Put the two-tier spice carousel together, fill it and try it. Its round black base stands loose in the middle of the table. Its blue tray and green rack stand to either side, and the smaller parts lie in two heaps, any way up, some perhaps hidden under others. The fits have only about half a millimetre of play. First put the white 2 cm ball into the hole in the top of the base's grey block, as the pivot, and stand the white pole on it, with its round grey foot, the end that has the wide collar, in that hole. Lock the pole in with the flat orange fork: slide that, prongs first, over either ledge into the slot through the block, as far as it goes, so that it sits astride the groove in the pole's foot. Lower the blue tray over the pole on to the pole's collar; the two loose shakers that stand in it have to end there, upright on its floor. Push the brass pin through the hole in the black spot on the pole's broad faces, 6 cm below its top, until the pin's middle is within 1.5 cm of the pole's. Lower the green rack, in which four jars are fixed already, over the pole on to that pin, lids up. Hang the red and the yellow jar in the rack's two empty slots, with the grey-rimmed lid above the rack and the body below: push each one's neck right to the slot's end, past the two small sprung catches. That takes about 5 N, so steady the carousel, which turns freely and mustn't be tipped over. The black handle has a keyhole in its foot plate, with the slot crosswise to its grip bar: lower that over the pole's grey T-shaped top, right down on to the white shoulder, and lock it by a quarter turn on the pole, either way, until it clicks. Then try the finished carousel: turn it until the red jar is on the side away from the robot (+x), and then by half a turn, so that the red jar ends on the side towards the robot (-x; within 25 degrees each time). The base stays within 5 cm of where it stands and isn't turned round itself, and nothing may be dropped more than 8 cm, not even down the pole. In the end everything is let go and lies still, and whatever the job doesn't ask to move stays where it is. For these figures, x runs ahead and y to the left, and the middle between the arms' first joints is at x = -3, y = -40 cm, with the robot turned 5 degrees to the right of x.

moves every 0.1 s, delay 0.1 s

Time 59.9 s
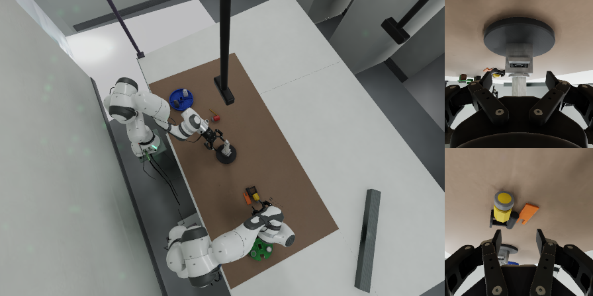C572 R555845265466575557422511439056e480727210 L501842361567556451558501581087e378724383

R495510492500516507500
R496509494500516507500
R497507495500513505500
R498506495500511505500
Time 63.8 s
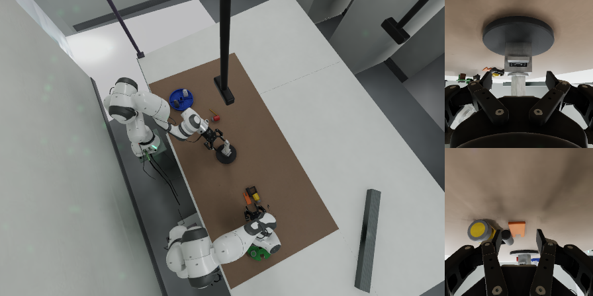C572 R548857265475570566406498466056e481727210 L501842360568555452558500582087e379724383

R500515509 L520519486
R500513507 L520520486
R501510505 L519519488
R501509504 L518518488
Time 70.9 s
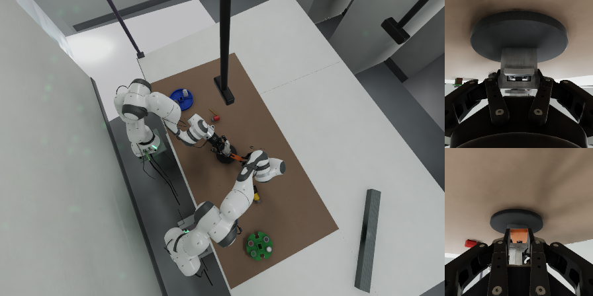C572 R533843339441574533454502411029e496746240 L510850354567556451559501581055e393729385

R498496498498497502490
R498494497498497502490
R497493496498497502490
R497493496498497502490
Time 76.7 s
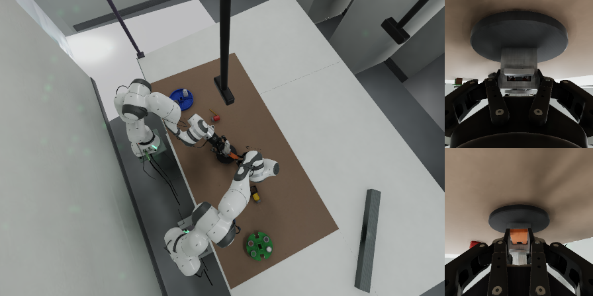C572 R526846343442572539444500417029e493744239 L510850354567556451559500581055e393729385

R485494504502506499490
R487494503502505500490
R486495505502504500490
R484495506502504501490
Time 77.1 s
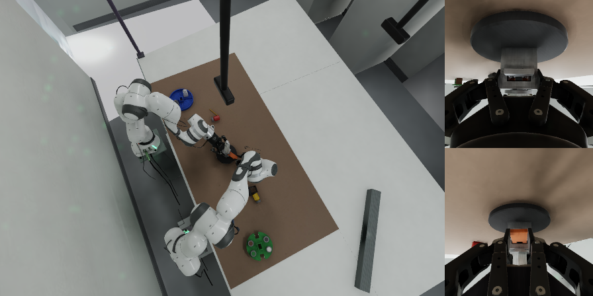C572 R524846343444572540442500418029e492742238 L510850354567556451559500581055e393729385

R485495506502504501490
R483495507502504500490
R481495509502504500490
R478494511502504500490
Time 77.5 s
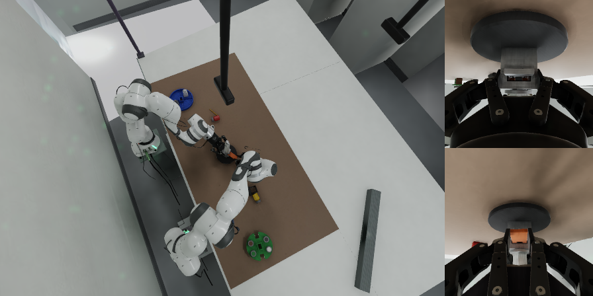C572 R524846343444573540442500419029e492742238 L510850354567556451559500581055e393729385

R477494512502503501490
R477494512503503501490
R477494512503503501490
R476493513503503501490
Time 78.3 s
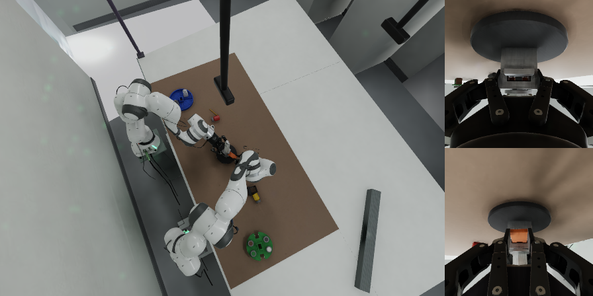C572 R523846344445573540441500419029e491741238 L510850354567556451558500581055e393729385

R478493512503503502490
R478494512503503502490
R478494512503502502490
R478494512503502502490
R481494510503503502490
R483494508503503502490
R486495507503503502490
R488495505503503502490
R488495505503503502490
R491495503503503502490
R493496502503503502490
R496496500503503502490
R498497499503503502490
R496496500503503502490
R493496502503503502490
R493496502503503502490
R491496504503503502490
R488497506503503502490
R486496507503503502490
R484496509503503502490
R484496509503503502490
R482496510503503502490
R480495512503503502490
R480495512503503502490
R479494513503503502490
R479494513503503502490
R479494513503503502490
R479494512503503502490
R479494512503503502490
R479494512503503502490
R479494512503503502490
R479494512503503502490
R479494512503503502490
R489496506501501501490
R499497499500500500490
R499497499500500500514
R499497499500500500510
R499497499500500500510
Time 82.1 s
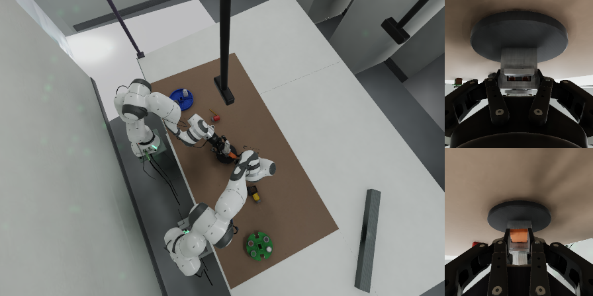C572 R523846344445573540441500419031e491741238 L510850354567556451558500581055e393729385

R500498500500500500505
R500499499
R500499499
hold
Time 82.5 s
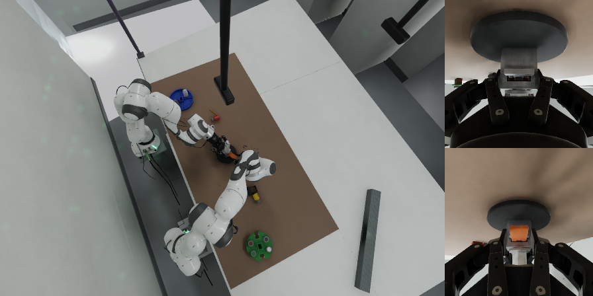C572 R523846344445573539442500419039e490741238 L510850354567556451558500581055e393729385

hold
R499498500
R499498500
R499498500
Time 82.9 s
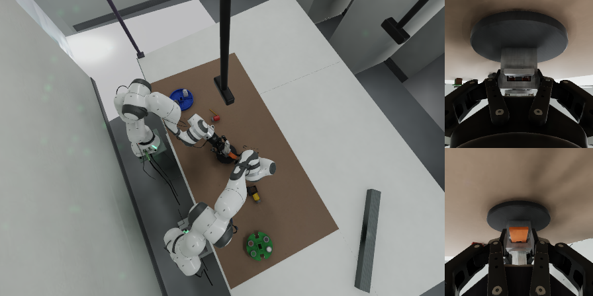C572 R523846344445574539442500419039e490741239 L510850354567556451558500581055e393729385

hold
R501499498
R504500496
R509501491
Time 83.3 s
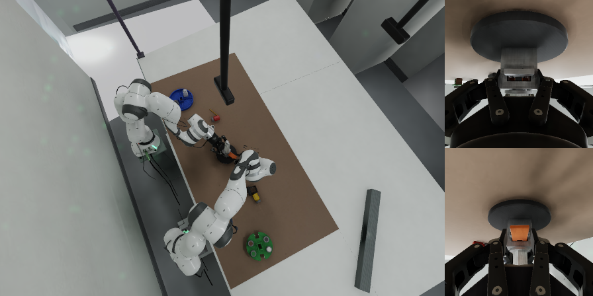C572 R523845344445573540441500419039e490741238 L510850354567556451558500581055e393729385

R514501488
R514500488
R513500490
R509499494
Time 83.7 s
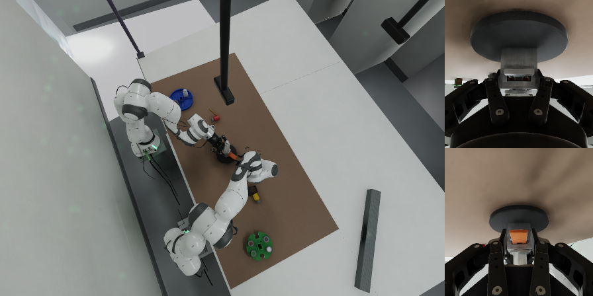C572 R527845341445574540440499420039e491741238 L510850354567556451558500581055e393729385

R506499497
R503500498502498500500
R503500499502498500500
R502501499
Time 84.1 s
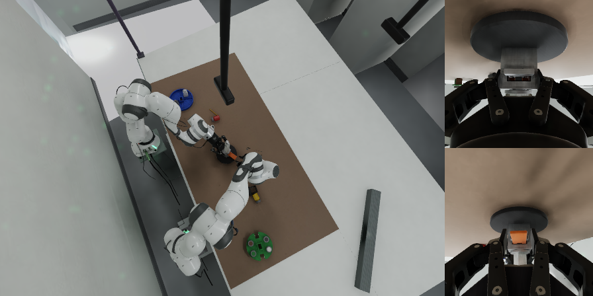C572 R528845340445573540440499420039e491741237 L510850354567556451559500581055e393729385

R502501500
R501501501501499500461
R500501502500499500461
R500502502500499500462
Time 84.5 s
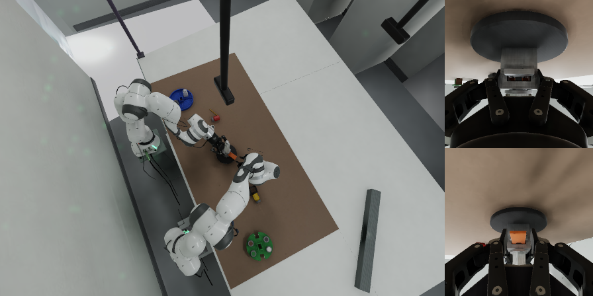C572 R528845340445573541441500419031e491741237 L510850354567556451559500581055e393729385

R500502502500500500477
R501503501499500500492
R501503500
R502503500
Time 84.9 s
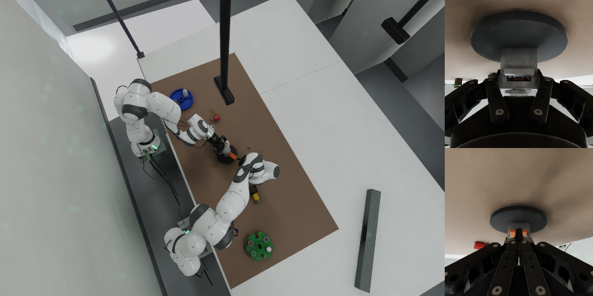C572 R528845340445573541441500419000e491741237 L510850354567556451559500581055e393729385

R502503500
R502503500
R501502500
hold
hold
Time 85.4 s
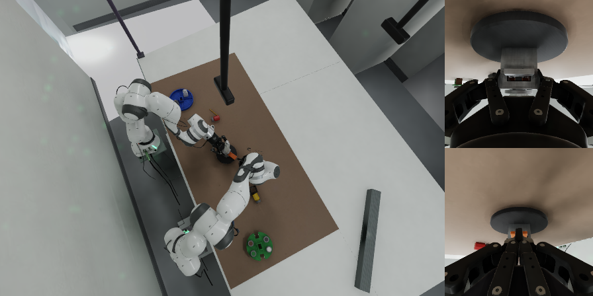C572 R528845340444573541441500419000e492742237 L510850354567556451559500581055e393729385

R498507500
R496514501
R495513502
R495511503
R496507503
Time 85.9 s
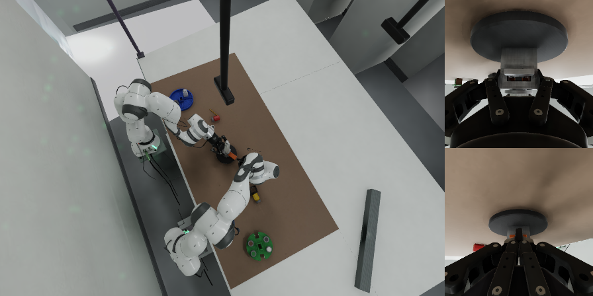C572 R527847340444572540441499419000e493743238 L510850354567556451559500581055e393729385

R496503504
R496502504
R495502505
R494502505
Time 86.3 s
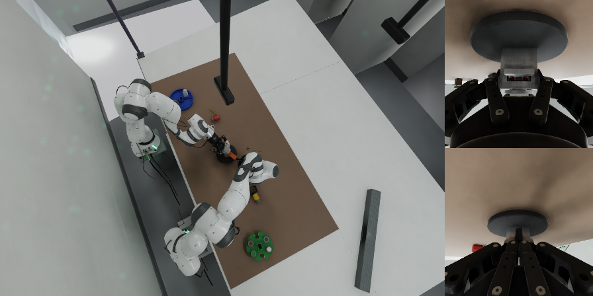C572 R526848341443572540442499419000e493743238 L510850354567556451559500581055e393729385

R494502505
R493503505
R492503505
R491503506
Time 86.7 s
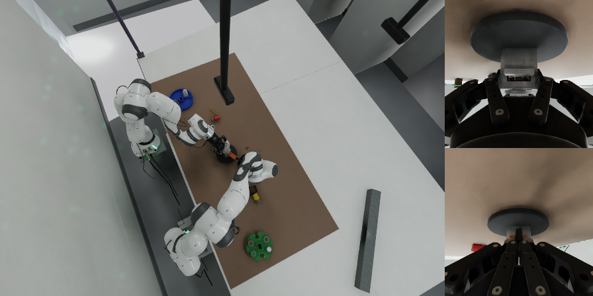C572 R525848342444572540442499419000e493743239 L510850354567556452558500581055e393729385

R489503507
R486502508
R484502510
R482502511500501499500
R481501511
R481501511
R481502511
R481502511
R481502510
R483502509
R485503508
R487503506
R490503505
R492503503
R495503501
R496503500
R498503498
R501503497
R502503496
R502503496
R502503496
R501502496
R501502497
R500502497
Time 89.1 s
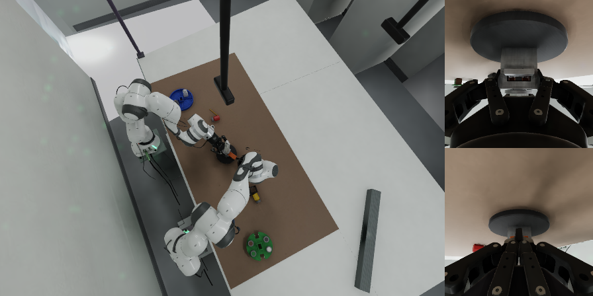C572 R526848342444572540441499419000e493743239 L510850354567556452558500581055e393729385

R499502498
R498501499
R497501499
R498500500
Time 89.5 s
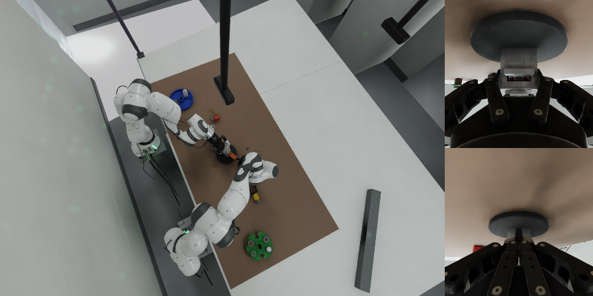C572 R526849341444572540441499419000e493743239 L510850354567556452558500581055e393729385

hold
R499498501
R499498501
R499498500
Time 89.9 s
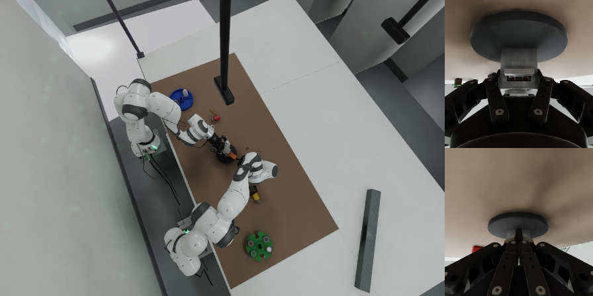C572 R526849341444573540442499419000e493743239 L510850354567556452558500581055e393729385

R499497500
R499497499
R499497499
R499497499
R499498500
R499498500
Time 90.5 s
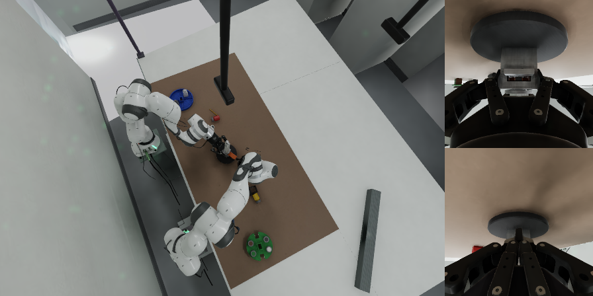C572 R526849341445573540441500419000e492743239 L510850354567556452558500581055e393729385

hold
hold
hold
hold
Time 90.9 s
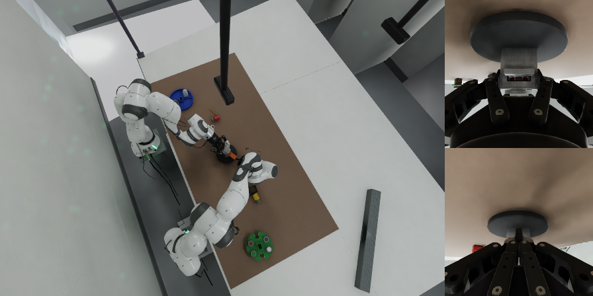C572 R526849341444573540441500419000e492742238 L510850354567556452558500581055e393729385

R500499500
hold
R500498500500500500514
R500499500500500500510
R500499500500500500510
hold
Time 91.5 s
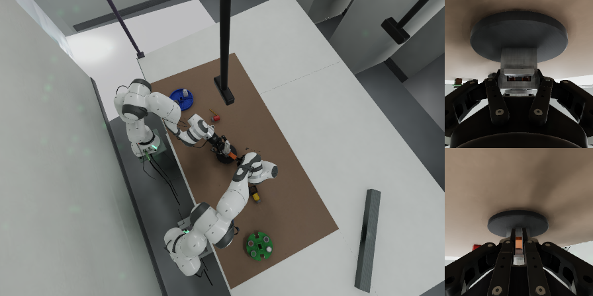C572 R526848341444573540441500419011e492742238 L510850354567556452558500581055e393729385

hold
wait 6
R502501499500500500490
R505502499500500500490
R504502500500500500490
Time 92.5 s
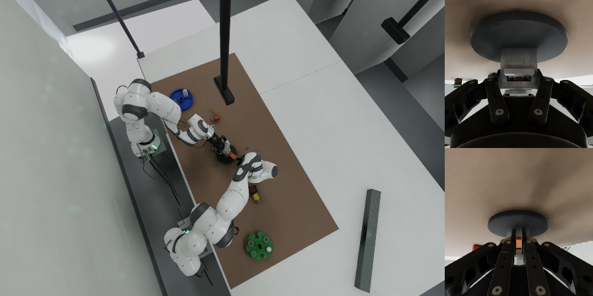C572 R526848341445573540441500419001e492742238 L510850354567556452558500581055e393729385

R502502502
R500502503
R498502504
R497502505
R495502506
R494502507
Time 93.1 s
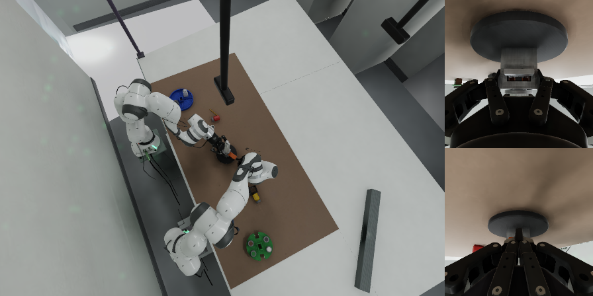C572 R526848341445573540441500419001e492742238 L510850354567556452558500581055e393729385

R494502508
R494502508
R493502508
R491502509
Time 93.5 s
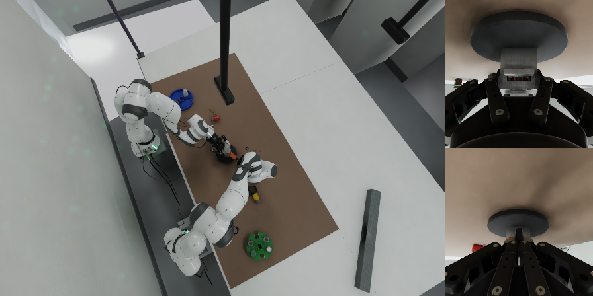C572 R525848342445573540441500419001e492742239 L510850354567556452558500581055e393729385

R490502510
R486501512
R483501514500500502500
R481500515
R479500515500499503500
R486502511
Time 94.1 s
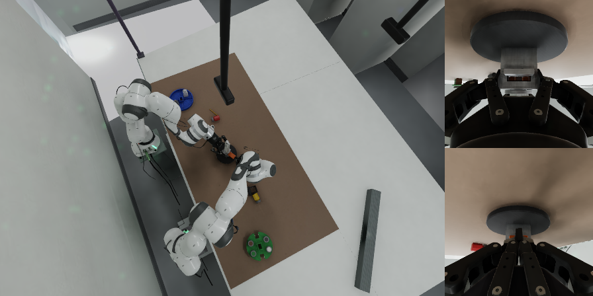C572 R522848343444572540442501419001e491742239 L510850354567556452558500581055e393729385

R493502507
R493503506
R493503506
R496504504
R500504502499501500500
R503505500
R506505498
R509505496
R511505495
R512505494
R515505492
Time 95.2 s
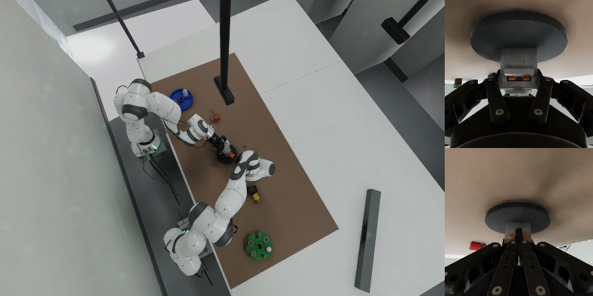C572 R522848344444572540442501418001e491742239 L510850354567556452558500581055e393729385

R516504491
R516504491
R514504493
R511504494
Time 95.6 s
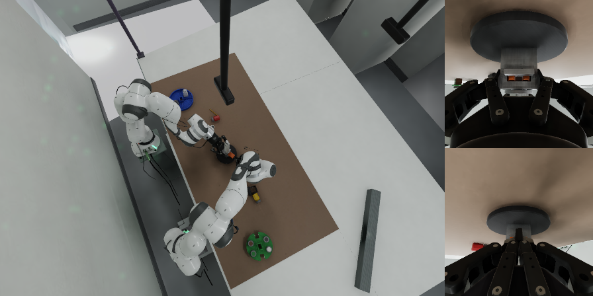C572 R524848343445572541441501419001e491742239 L510850354567556452558500581055e393729385

R509504495
R508504496
R508504496
R508504496
R508503496
R507503497
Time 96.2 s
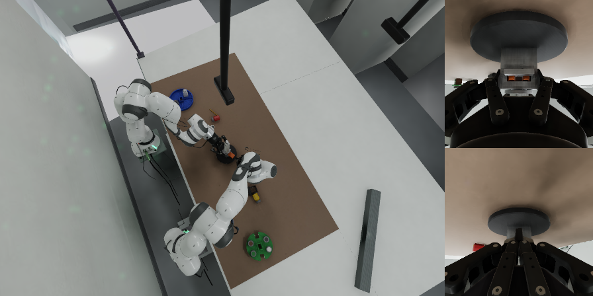C572 R525848342445572541440500420001e492742238 L510850354567556452558500581055e393729385

R505502499
R503501500
R502500501
hold
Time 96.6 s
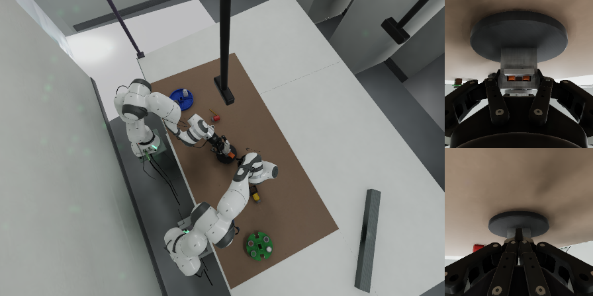C572 R526849341444572541441500419001e492743239 L510850354567556452558500581055e393729385

hold
hold
hold
hold
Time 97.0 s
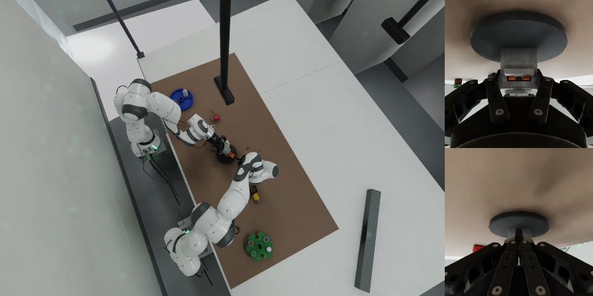C572 R527849341444572540442500419001e493743239 L510850354567556452558500581055e393729385

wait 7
L499502500499500500514
L499502500499500500514
L499502500499500500514
L500501500499500500510
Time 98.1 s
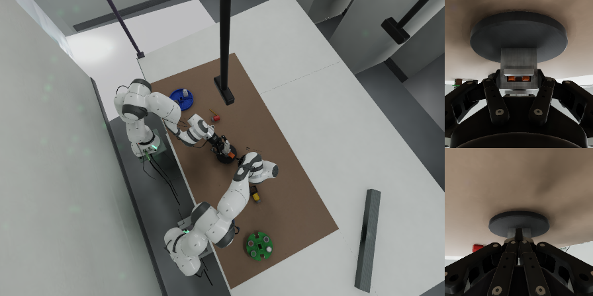C572 R526849342444572540442500419001e493743239 L510851354567556452559499581070e393729385

L501497499
L502494500
L502493500
L501493500
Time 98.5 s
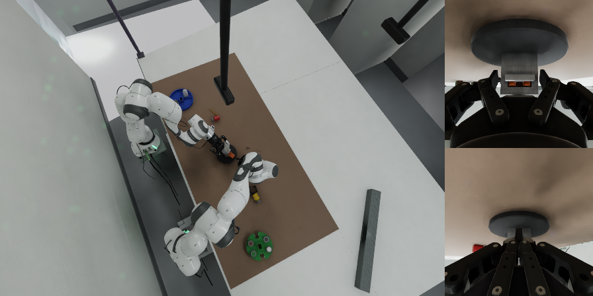C572 R526849342444572540442500419001e493743239 L510851354567557452559500581069e394729386

L500494500
L499495500
L498496500
R502498498 L495494502
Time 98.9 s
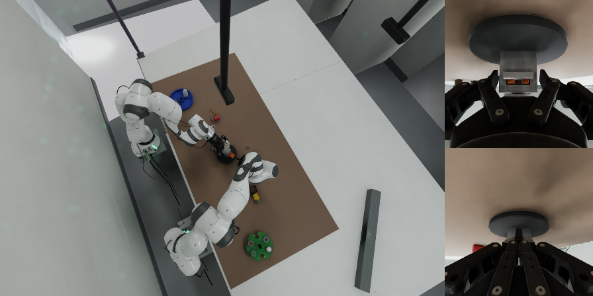C572 R526849342444572540442500419001e493743239 L511851354567556451559500581069e394729386

R504495497 L492492504
R510487493 L484486510
R516478488 L475481515
R521469481499499498500 L465478523502504501500
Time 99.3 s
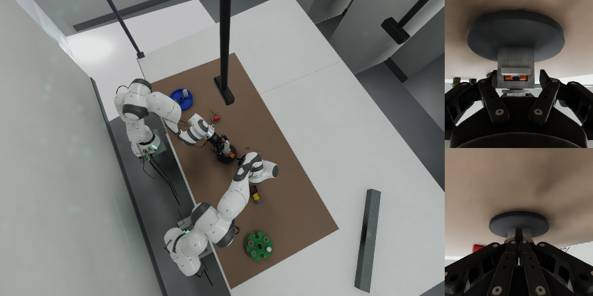C572 R528848341444573540442501418001e493743238 L510848356568555452557501582069e391728385

R524462475499497497500 L458476528504507501500
R521464476499497497500 L459479527504507501500
R518465473499494496500 L458482530506509501500
R516468471499492494500 L457486530508512501500
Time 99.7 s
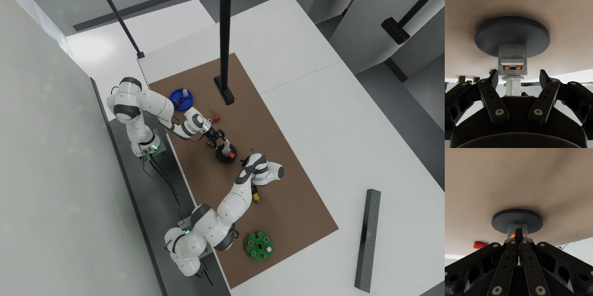C572 R534839335445575537445502417001e492740235 L503842364566556450561498579069e380725384

R516468468499490493500 L456488532509514502500
R517468466500488491500 L456489535510515502500
R517467464501486491500 L456490536510515502500
R516467462501485490500 L456490536511515502500
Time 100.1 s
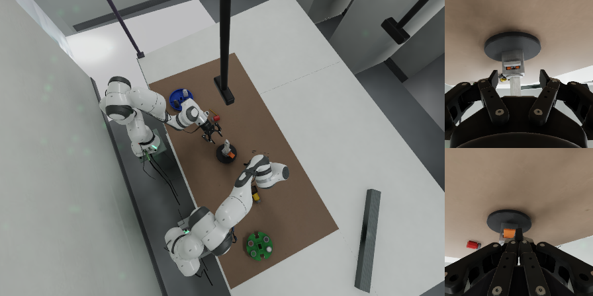C572 R539832326449580530454504411001e490738232 L493838375559561447572491569069e371723383

R512474471502488493500 L464493525509512502500
R512474471501488493500 L465494525509512502500
R512474469501487492500 L463495526510513502500
R514471466501486491500 L460495532511515503500
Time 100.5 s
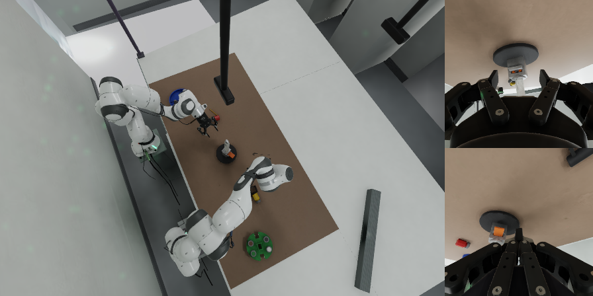C572 R544825317452585524465507406001e487735229 L485836384552565445580486559069e364722382

R511475472501489493500 L467496526509511502500
R511473471501489493500 L466497528509511502460
R512472468501487492500 L464499528510513502460
R514470465501485491500 L460500533512515502460
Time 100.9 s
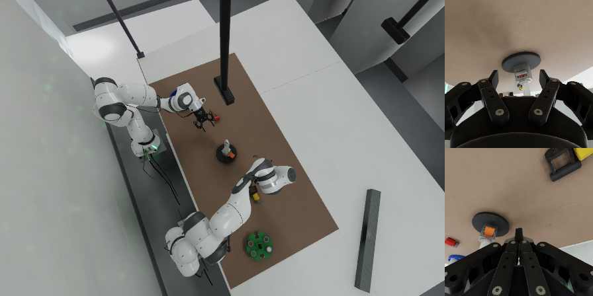C572 R548819309457588519476509403001e485732226 L477834392545570445586483549052e360722381

R510475472501488493500 L467500527510513501474
R510473471501488493500 L468500529510513500491
R511473469500487492500 L466502531511515500500
R513471465500486491500 L463502536512516501500
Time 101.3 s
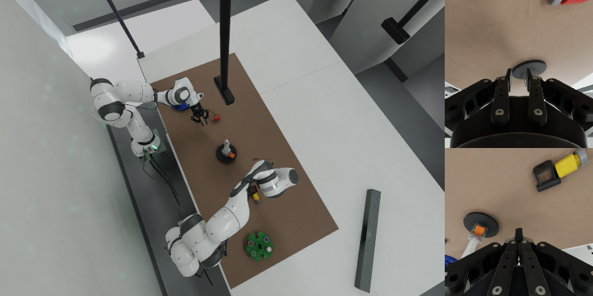C572 R552814302462591514487510401001e482730224 L470833400540574446590481539026e358722380

R510475471501489494500 L470501529510513501500
R510473470501489493500 L471500531510513501500
R511473468501487493500 L470500532511515501500
R512471464500486491500 L466500537512517501500
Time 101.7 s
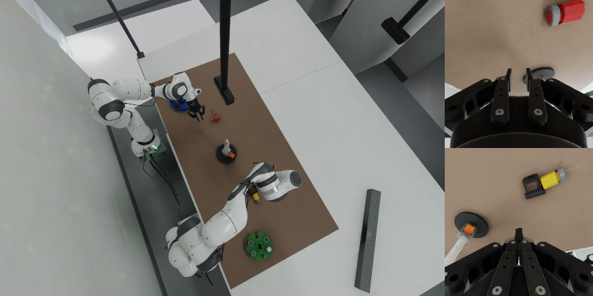C572 R557806293470595510500510401001e479728220 L461834410532580449594478525026e356722380

R508476471500488493500 L472499531510514501500
R508474470500488493500 L471499532510514501500
R508474468500487493500 L469500534511515501500
R510472464500486492500 L466500538512516501500
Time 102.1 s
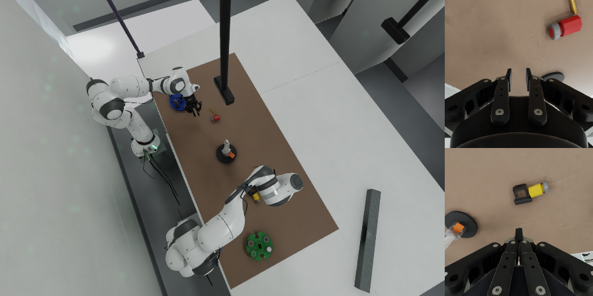C572 R560801287476597506511509401001e476727218 L454834418527583451596477513026e356722380

R507477470500489494500 L472499531509513501500
R507476469500488493500 L471499532510514501500
R507475467500487493500 L468500534511515502500
R509473464500485492500 L465500539512517502500
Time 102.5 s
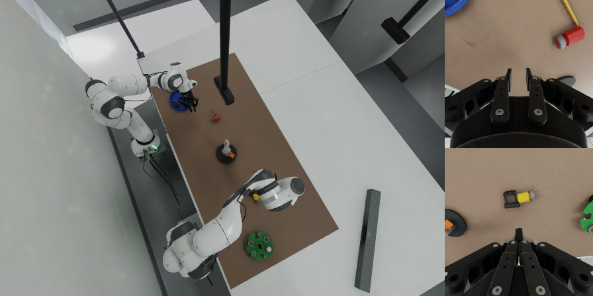C572 R565793278484599503524507403001e472725215 L446835428520588456597476498026e356722381

R506478470501488493500 L471499532510514502500
R504480472501489494500 L470499533510514501500
R504482473500490494500 L469500535510515502500
R505482472500489493500 L465500539512517502500
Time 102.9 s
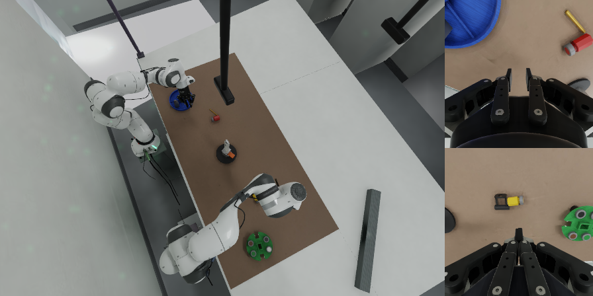C572 R569786270491600501534504406001e469724213 L439835437515591462596477485026e355722381

R504486477500491494500 L471499532510513502500
R502490481501493495500 L471501533510514502500
R500493485501494496500 L469503535510515502500
R500494486501494496500 L466505540512517502500
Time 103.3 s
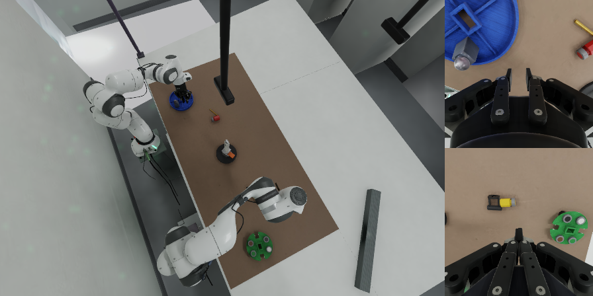C572 R571783265495600500540502409001e467723211 L431835446511594467594479472026e355722381

R499495489501495497500 L472505534510514502500
R498497491501496498500 L473508535511514502500
R498498492501497498500 L472511537512515502500
R498499493 L469515542513517502500
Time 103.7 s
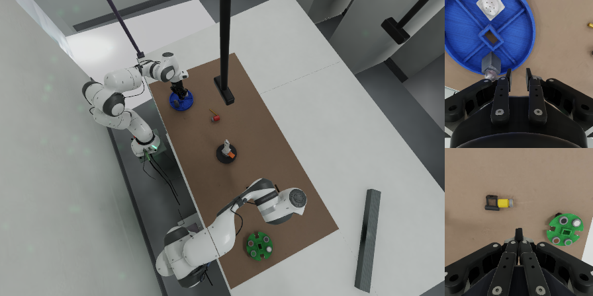C572 R572782264497600500542502409001e466723210 L423836455507596474590482459026e354722382

R498499493 L474515534510514502500
R497499494 L472518534510514503500
R497499494 L471520536511515503500
R497499496 L469521539511516503500
